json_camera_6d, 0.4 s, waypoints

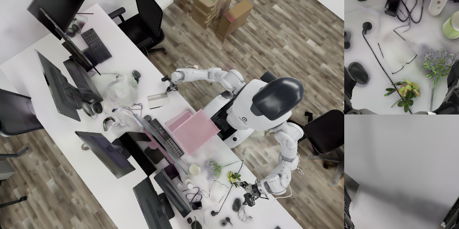R -22 -232 1654, -32 47 83, 69 -48 54, 120. L 440 531 1106, -73 47 50, -41 -88 22, 120. Camera 1532, 0 -23 -97
{"right": {"position": [-0.022, -0.232, 1.654], "rotation": [-0.649, -0.742, 0.169, 0.691, -0.481, 0.539], "gripper": 0.120}, "left": {"position": [0.440, 0.531, 1.106], "rotation": [-0.549, 0.046, -0.835, -0.412, -0.884, 0.222], "gripper": 0.120}}

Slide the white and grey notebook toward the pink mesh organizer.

{"right": {"position": [0.003, -0.234, 1.658], "rotation": [-0.648, -0.743, 0.170, 0.693, -0.481, 0.538], "gripper": 0.120}, "left": {"position": [0.440, 0.531, 1.106], "rotation": [-0.549, 0.046, -0.835, -0.412, -0.884, 0.222], "gripper": 0.120}}
